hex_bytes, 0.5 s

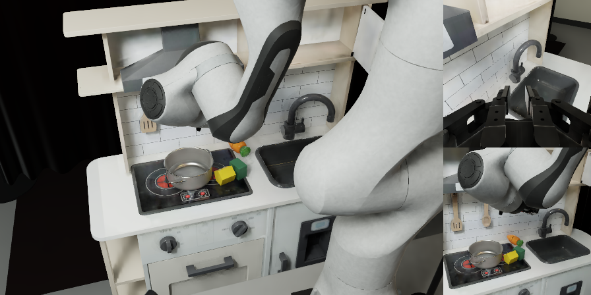R 60 545 875, 55 49 68, 77 2 -64, 21. Camera 738, 0 60 80, 100 1 0

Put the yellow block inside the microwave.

6CD81A7E77033C99335C6
